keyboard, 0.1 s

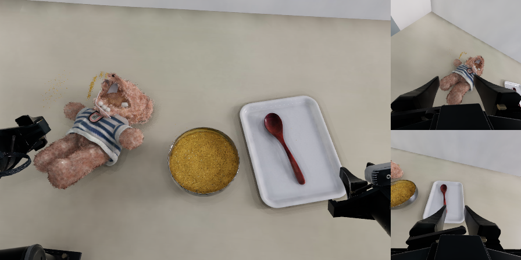R 278 533 178, -10 60 79, 99 -4 15, 38. L -297 503 239, -3 70 71, 90 -30 33, 75. Camera 706, 0 90 44, 100 0 0

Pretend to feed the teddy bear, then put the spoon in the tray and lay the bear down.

R> a4 f5 w5 k3 q1 x1 L> a1 f2 w7 k3 q1 l2
